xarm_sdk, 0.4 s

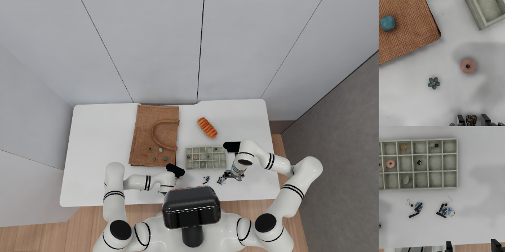R 213 -203 181, -11 0 -99, 0 -100 0, 59. L 173 95 18, 0 0 -100, -45 -90 0, 28. Camera 68 11 1303, 35 -1 -94, -4 -100 0
right.set_servo_cartesian([213.1, -203.3, 181.2, 179.9, 6.1, -0.2])
right.set_gripper_position(850)
left.set_servo_cartesian([173.1, 95.1, 18.4, -179.9, -0.2, -26.4])
left.set_gripper_position(407)

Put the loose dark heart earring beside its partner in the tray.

left.set_servo_cartesian([171.9, 95.0, 10.0, -179.9, 0.0, -26.3])
left.set_gripper_position(396)
